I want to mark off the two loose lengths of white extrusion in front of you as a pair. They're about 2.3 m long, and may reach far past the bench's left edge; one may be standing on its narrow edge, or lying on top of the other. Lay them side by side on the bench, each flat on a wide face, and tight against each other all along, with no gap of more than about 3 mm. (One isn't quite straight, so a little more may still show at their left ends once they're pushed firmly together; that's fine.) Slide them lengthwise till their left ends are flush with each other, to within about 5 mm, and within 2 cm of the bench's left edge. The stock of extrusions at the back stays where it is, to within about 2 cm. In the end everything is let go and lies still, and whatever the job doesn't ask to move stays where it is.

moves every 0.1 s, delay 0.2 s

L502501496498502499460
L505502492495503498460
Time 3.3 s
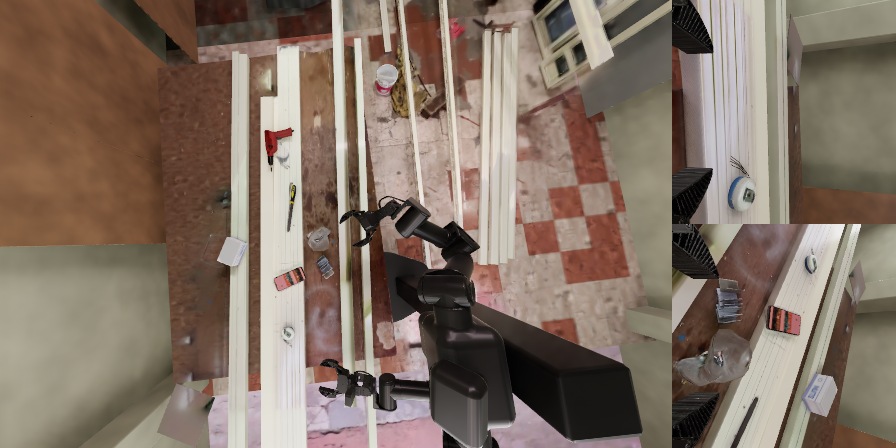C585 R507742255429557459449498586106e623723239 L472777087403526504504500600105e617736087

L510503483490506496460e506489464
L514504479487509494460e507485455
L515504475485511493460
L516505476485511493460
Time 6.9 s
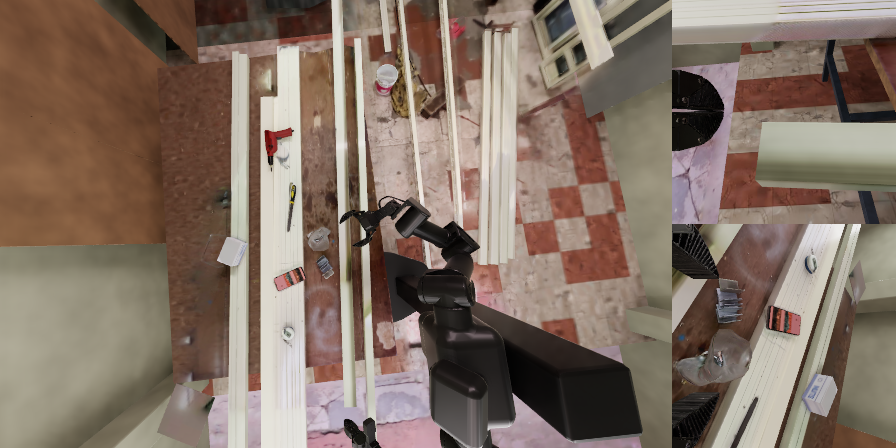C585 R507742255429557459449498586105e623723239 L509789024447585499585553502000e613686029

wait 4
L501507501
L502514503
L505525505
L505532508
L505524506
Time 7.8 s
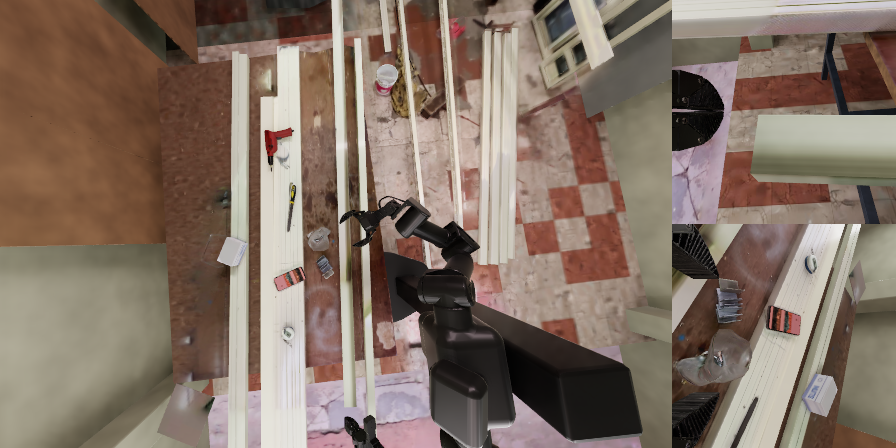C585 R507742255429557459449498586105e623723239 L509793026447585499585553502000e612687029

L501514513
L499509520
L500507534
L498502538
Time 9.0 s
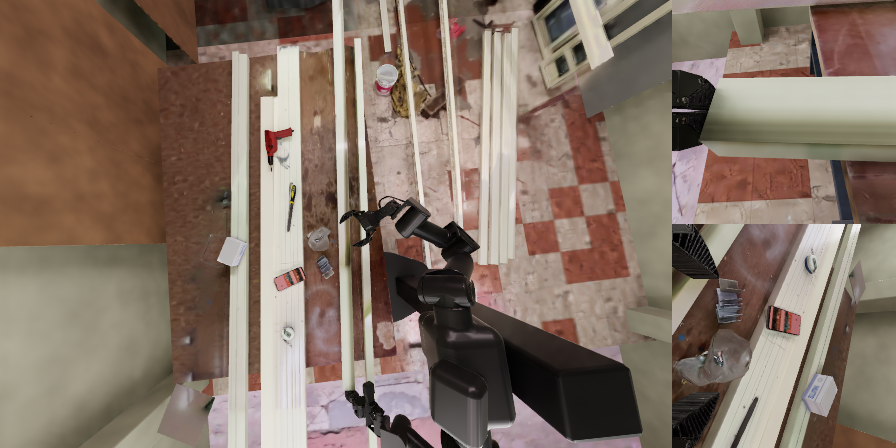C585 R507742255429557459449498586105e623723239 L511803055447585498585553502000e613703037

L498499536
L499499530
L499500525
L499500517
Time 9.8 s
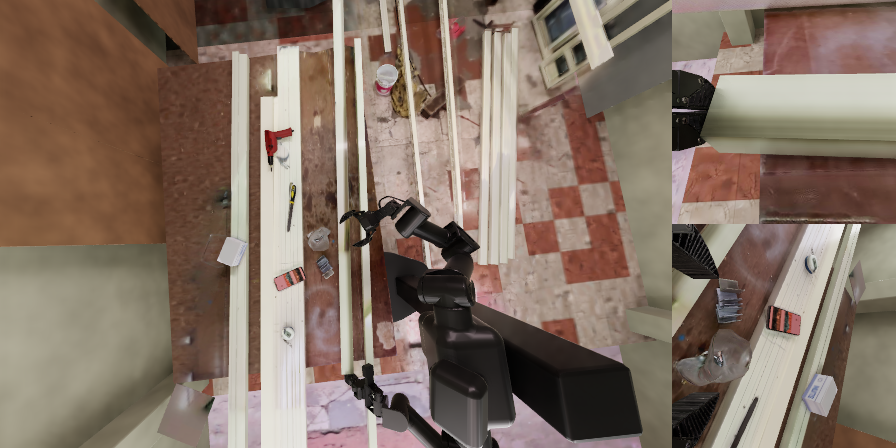C585 R507742255429557459449498586105e623723239 L510803074447585498585553502000e613713044

L499500512
L499500511
L500500510
L500500509
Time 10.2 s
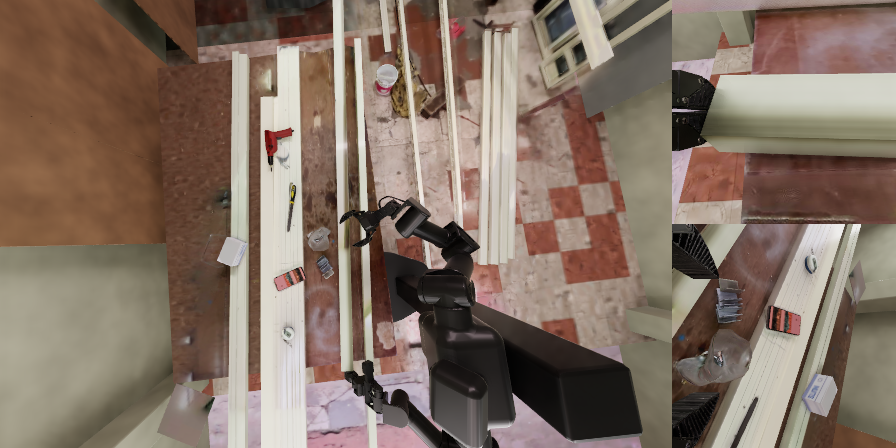C585 R507742255429557459449498586105e623723239 L510803078447585498585553502000e613715045

L500500508
L501500506
L500499504
L500499504
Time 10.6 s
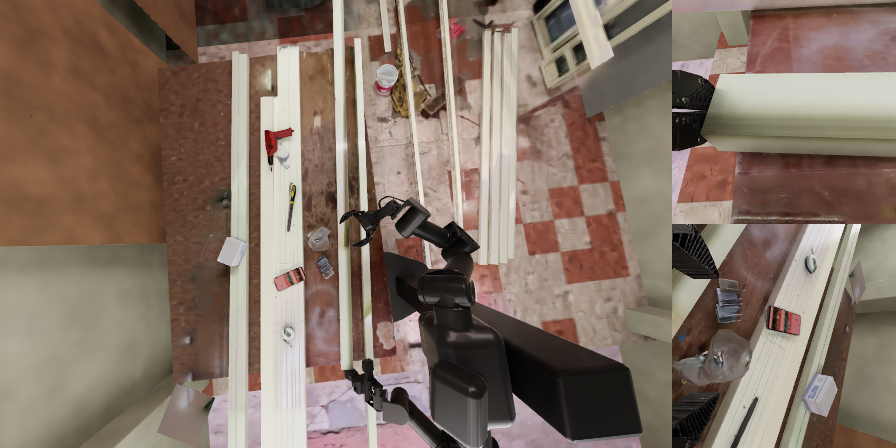C585 R507742255429557459449498586105e623723239 L510803079447585498585553502000e612716046

L500499504
L500499504
L500500504
L500500503
hold
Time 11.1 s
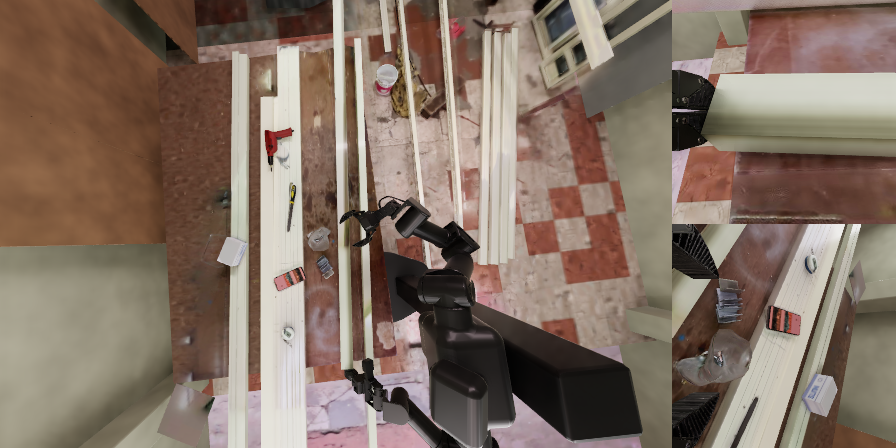C585 R507742255429557459449498586105e623723239 L510803080447585499585553502000e612716046

hold
L501498498502501499500
L501496495505502497500
L501486488509503493500
L500476482511503491500
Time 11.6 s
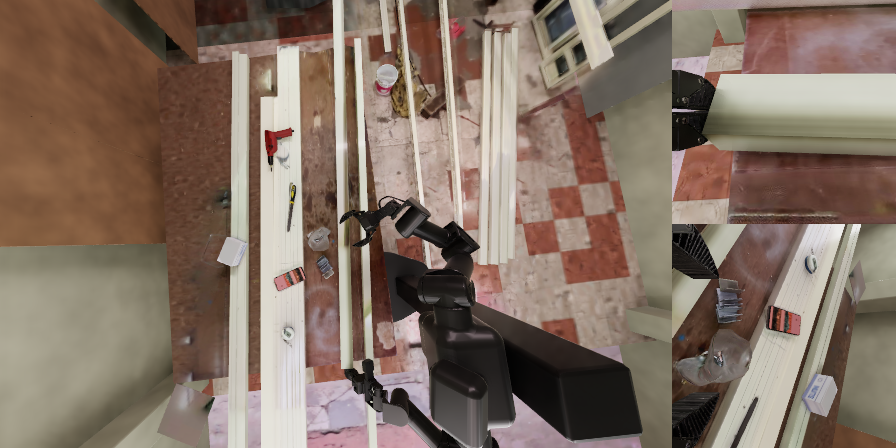C585 R507742255429557459449498586105e623723239 L511803080449586502586551503000e612714045

L500465481512503491540
L505462486513504490540
L516465490513504490540
L525471492513504490540
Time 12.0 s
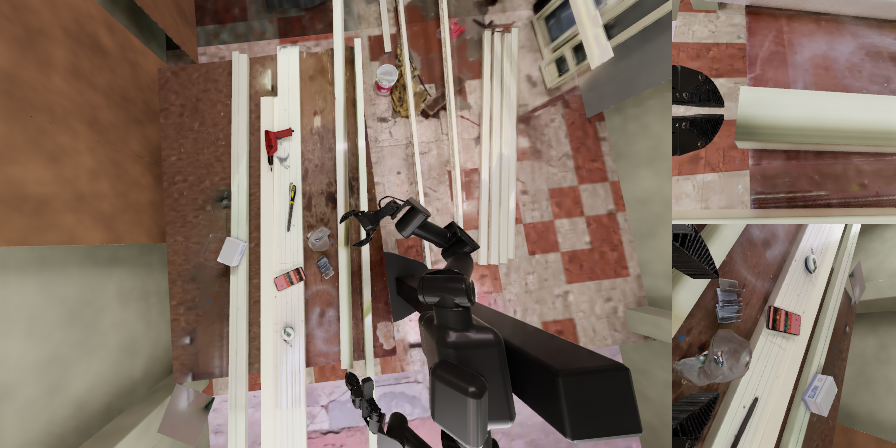C585 R507742255429557459449498586105e623723239 L514791077465590524594535506026e611701035

L532479495513504490540
L532482493512503491537
L523489493508501493523
L521497492508501493511
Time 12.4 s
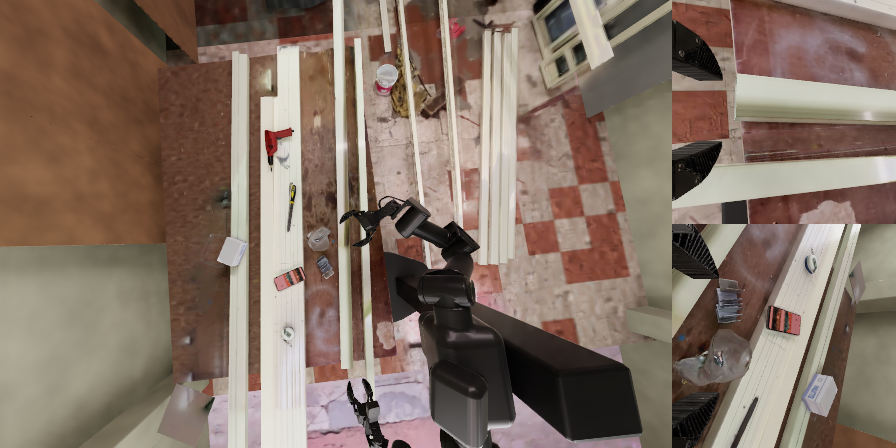C585 R507742255429557459449498586105e623723239 L526781077480587545598520505074e614690030

L523501494509502492500
L521503492508501493500
L515505493506501495500
L511508493505501496500
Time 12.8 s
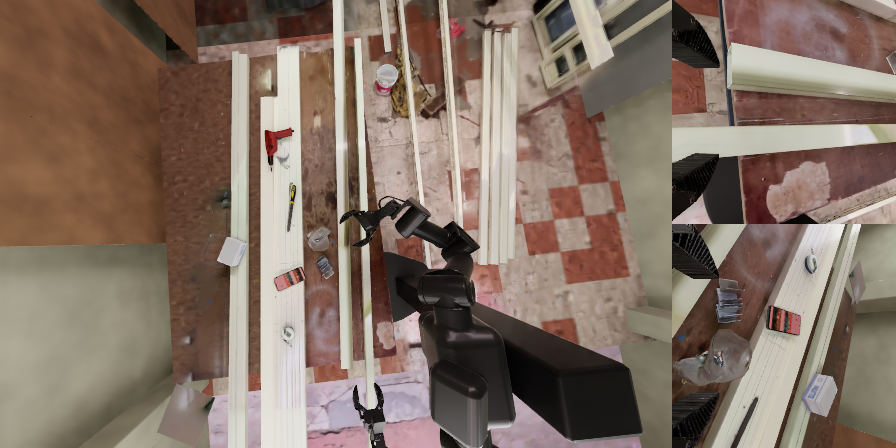C585 R507742255429557459449498586105e623723239 L535780076490582556600509504085e617689031

L509508494504501496500
L507507494503500497500
L505506495502500498500
L505505495502500498500
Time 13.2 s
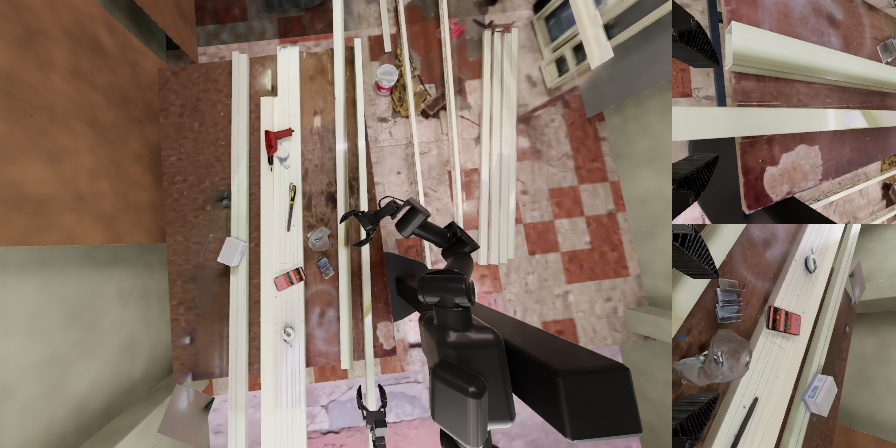C585 R507742255429557459449498586105e623723239 L539782075495579561600504503085e616690031

L504504495501501498500
L504504495501500498500
L504504496502500498500
L502503497
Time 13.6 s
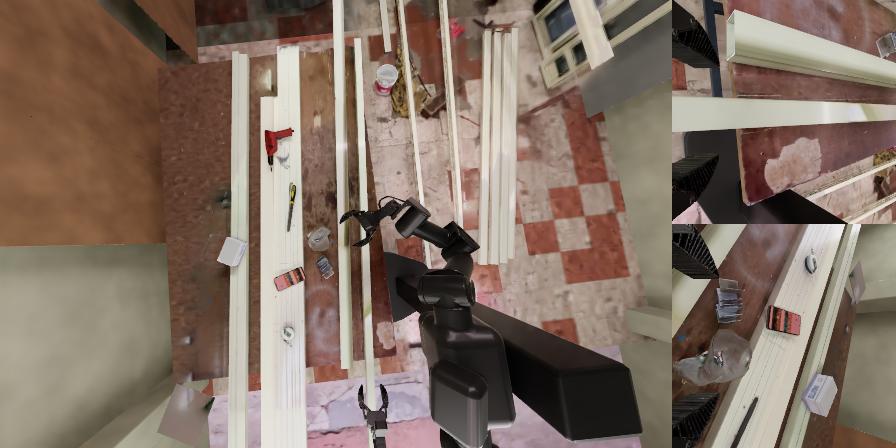C585 R507742255429557459449498586105e623723239 L541784074498577564600501502085e615690031

L500502497
L499500497
L499500497
L499500497
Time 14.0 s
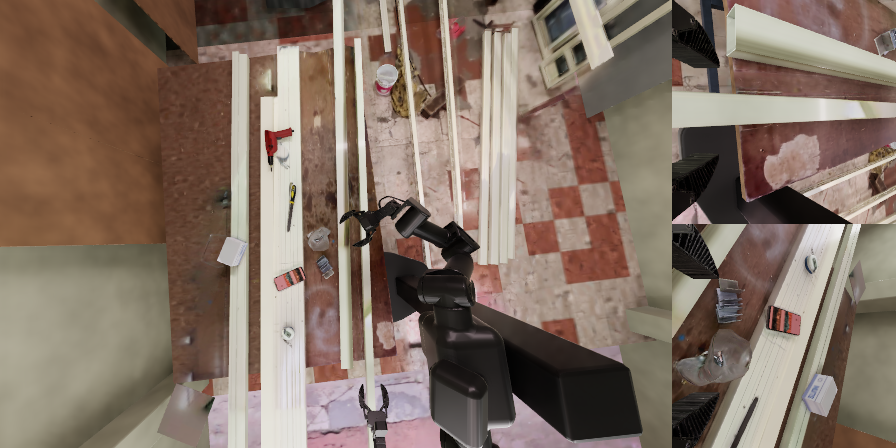C585 R507742255429557459449498586105e623723239 L542784074499576565600500502085e614691031

L499500497
L499501497
L499501497
L499500498
L499500498
L499500498
L500500498
L500500498
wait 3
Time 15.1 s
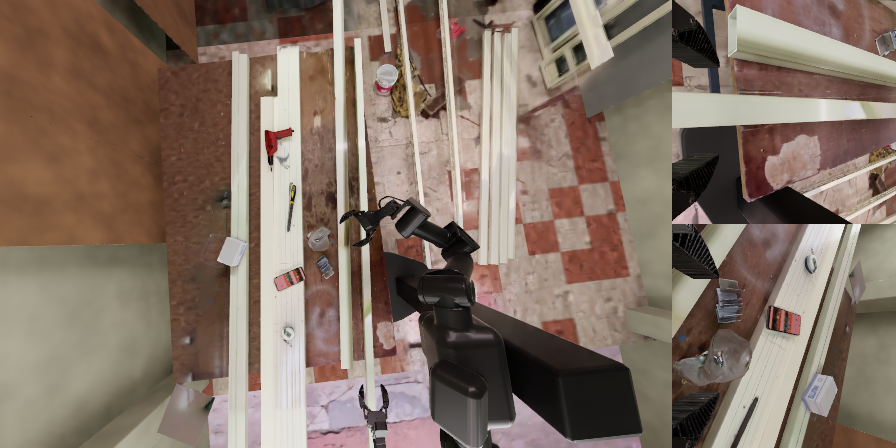C585 R507742255429557459449498586105e623723239 L542784074499576565600500502085e614691031

L499505499499500500478
L499510499499500500478
L498519499500500500482
L497526499500500500493
L497523500
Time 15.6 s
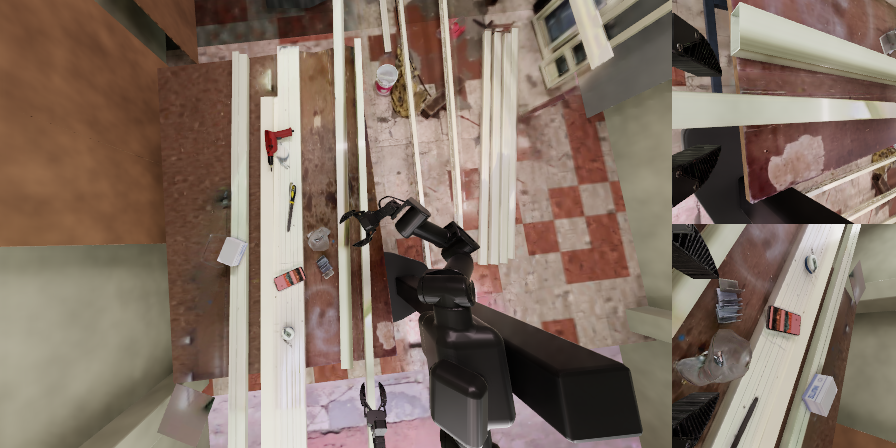C585 R507742255429557459449498586105e623723239 L542788073499577564600500501065e613693031

L496516501
L497508500501500501460
L498503500501500500460
L499501500500499500460
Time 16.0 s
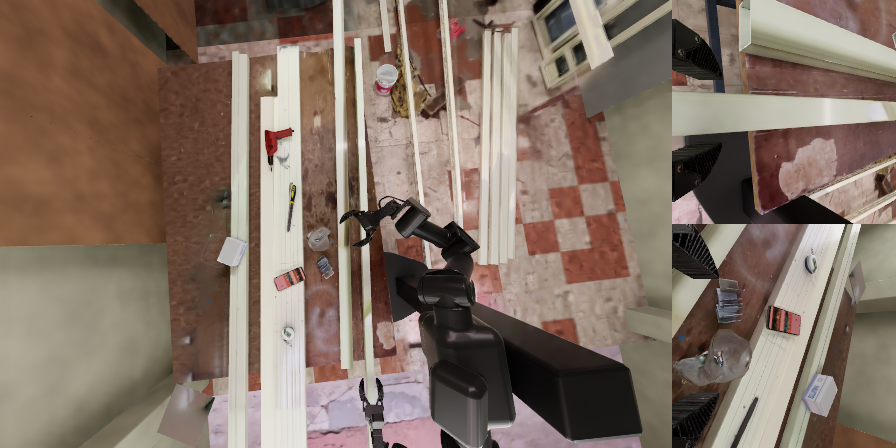C585 R507742255429557459449498586105e623723239 L541795073499576564600500501055e611699033

L497500500500499501464
L500500500500499499463
L501500500500500498463
L506498500500500492490
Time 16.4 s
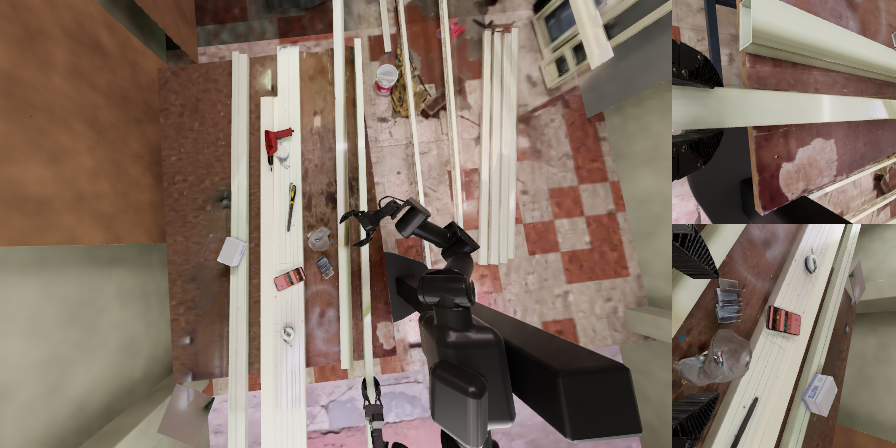C585 R507742255429557459449498586105e623723239 L541796073499576565600499502038e611699034

L511497501500500487490
L504496501500501484490
L497495501500501481490
L492497501501501481490
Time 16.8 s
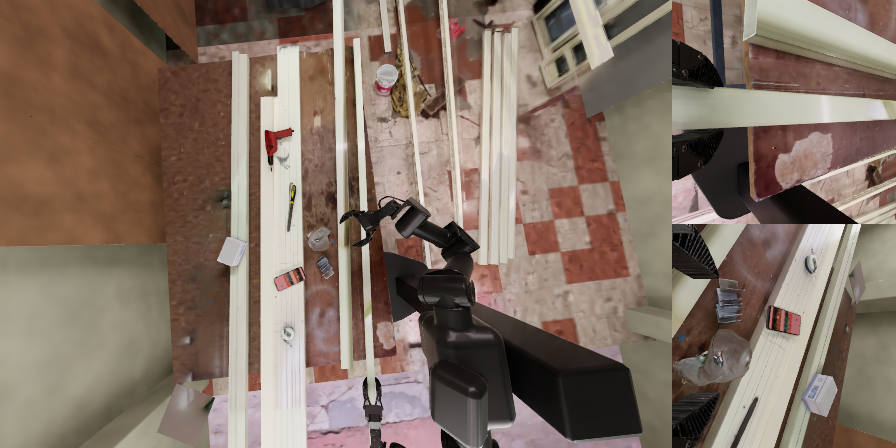C585 R507742255429557459449498586105e623723239 L543794073512575565598483502038e607701034

L489498501501501481490
L487499502501500481490
L487499502500500482490
L487500502501500482490
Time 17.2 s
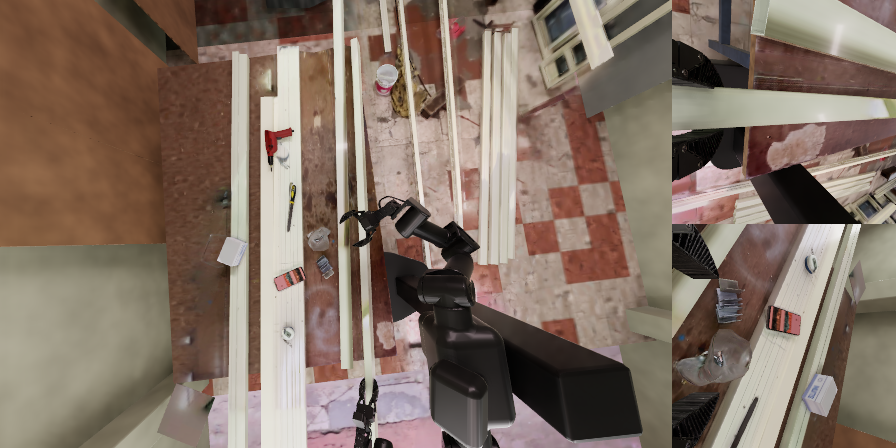C585 R507742255429557459449498586105e623723239 L542794073531570565591458502038e597708037

L486500502501500481490e452509514
L487501502501500483490e453503513
L489501501500501485490
L492500501500500490517
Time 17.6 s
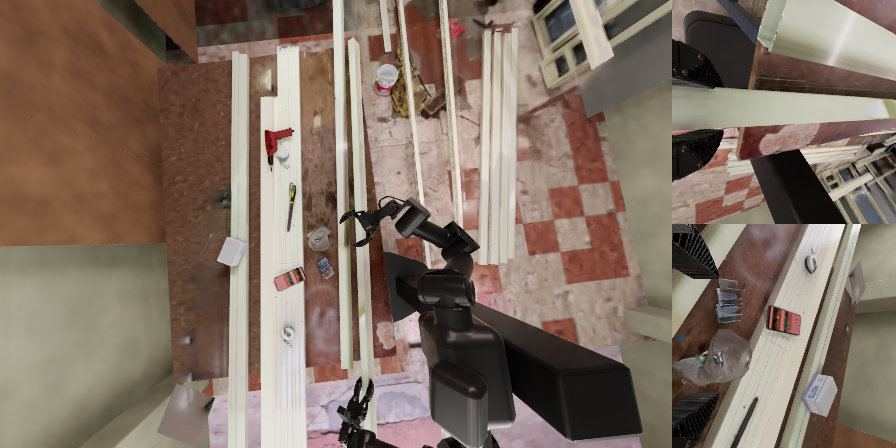C585 R507742255429557459449498586105e623723239 L538794073550557565574433501038e580713043

L494499500500501495517
L497499500500500498516
L499500499500500499507
L497499499
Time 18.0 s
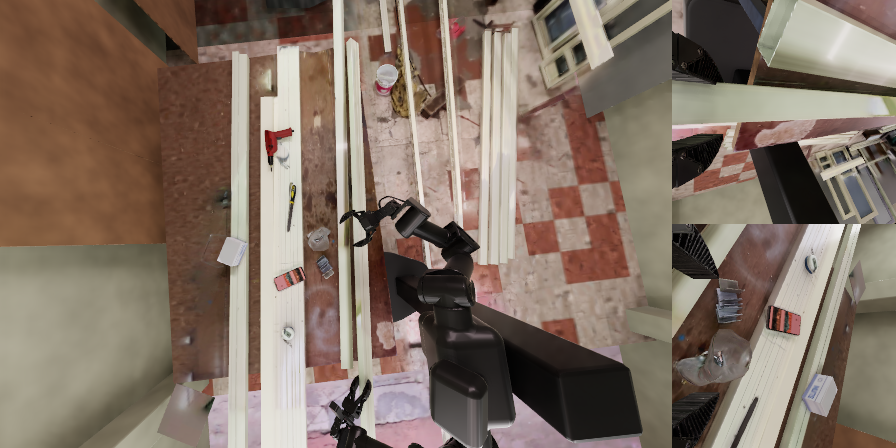C585 R507742255429557459449498586105e623723239 L536795074556551565567426501052e570712046

L494497499
L490495500
L487494500
L485494500
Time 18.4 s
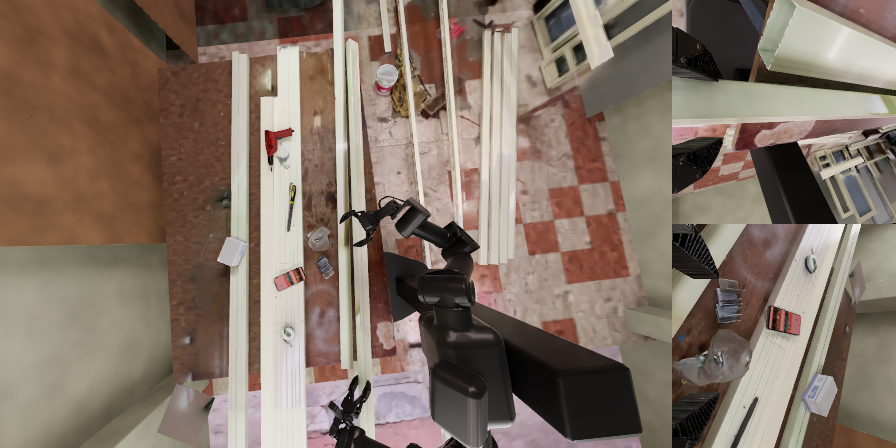C585 R507742255429557459449498586105e623723239 L534794073556551565567425501054e567711046

L484493499
L486485499
L489478499
L493468499
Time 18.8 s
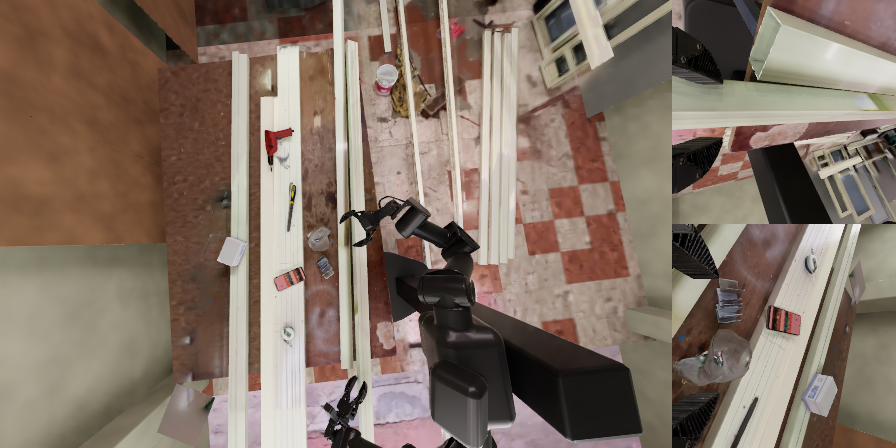C585 R507742255429557459449498586105e623723239 L529791073556551566567425501054e563709047

L496461500
L497466499
L498474500
L499486501
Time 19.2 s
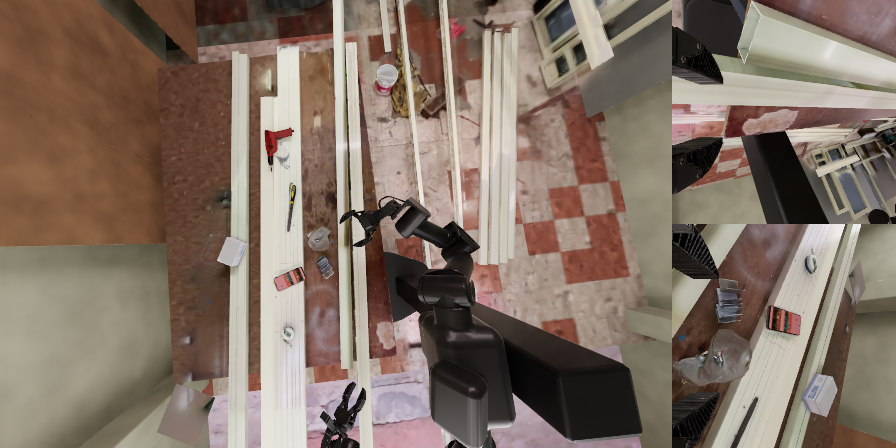C585 R507742255429557459449498586105e623723239 L526777073556551566567426501054e564702041

L499494500
Le497493498
Le497493498
hold
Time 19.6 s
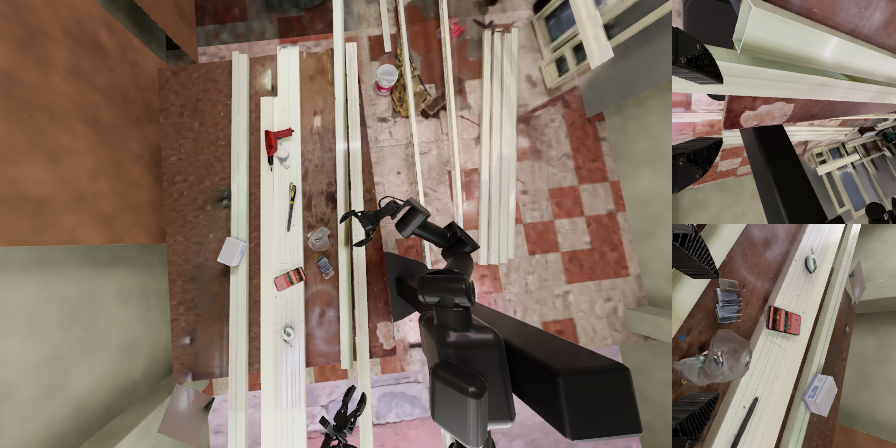C585 R507742255429557459449498586105e623723239 L526774073556551566567426501054e565698038

hold
hold
hold
hold
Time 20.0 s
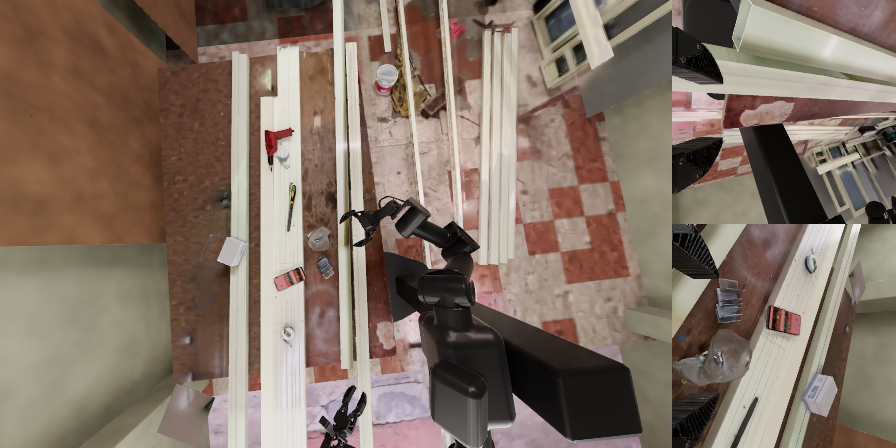C585 R507742255429557459449498586105e623723239 L526773073556551565567426501054e565697038

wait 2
L498503498499500502500e501500500
L493509493496499505500e502501500
L487517485493499509500e503503500
L480524477490498514500e505505500
L473529468488497518500e507506500
L468531458485496520500e508507500
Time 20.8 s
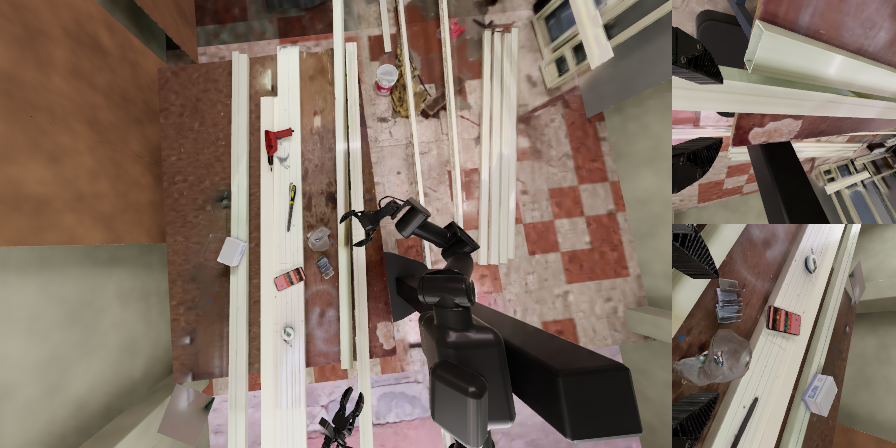C585 R507742255429557459449498586105e623723239 L520780067547564560576436509054e566698038

L465531447482495522500e510508500
L463528438481495524500e512508500
L465524428480496524500e513508500
L470518418478496523500e515508499
